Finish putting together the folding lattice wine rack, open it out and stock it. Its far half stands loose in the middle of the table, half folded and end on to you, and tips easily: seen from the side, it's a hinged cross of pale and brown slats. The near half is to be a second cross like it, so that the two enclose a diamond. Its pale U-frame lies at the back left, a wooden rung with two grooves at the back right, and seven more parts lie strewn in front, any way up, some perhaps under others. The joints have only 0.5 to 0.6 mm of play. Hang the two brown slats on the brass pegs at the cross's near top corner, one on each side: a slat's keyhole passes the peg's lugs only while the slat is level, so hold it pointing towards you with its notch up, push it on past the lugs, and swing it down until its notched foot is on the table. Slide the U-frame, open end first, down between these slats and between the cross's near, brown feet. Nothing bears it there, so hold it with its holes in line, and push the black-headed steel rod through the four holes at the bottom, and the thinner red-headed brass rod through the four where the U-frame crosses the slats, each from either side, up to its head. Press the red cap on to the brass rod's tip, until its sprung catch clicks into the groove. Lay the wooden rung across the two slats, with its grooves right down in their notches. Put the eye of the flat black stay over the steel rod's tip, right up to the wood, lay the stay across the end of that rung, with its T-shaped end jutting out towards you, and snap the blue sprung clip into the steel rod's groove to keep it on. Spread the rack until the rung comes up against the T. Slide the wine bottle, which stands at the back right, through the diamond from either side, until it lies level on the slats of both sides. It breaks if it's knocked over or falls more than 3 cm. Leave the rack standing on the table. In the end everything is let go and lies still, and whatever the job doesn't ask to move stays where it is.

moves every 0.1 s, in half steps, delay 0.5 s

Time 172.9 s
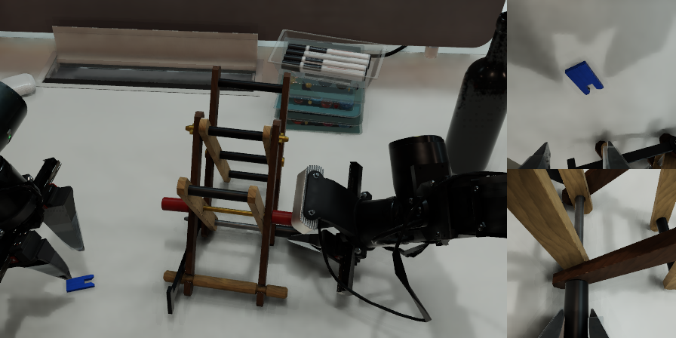C544 R519654381422554532515466593016 L454644360540591501509495599034

L498496506
L498494506
L498494506
L498496504
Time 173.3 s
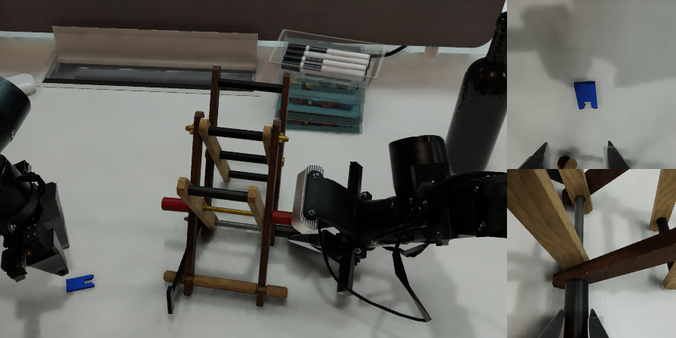C544 R519654381422554532515466593016 L452644362532595506477502597034

hold
hold
hold
hold
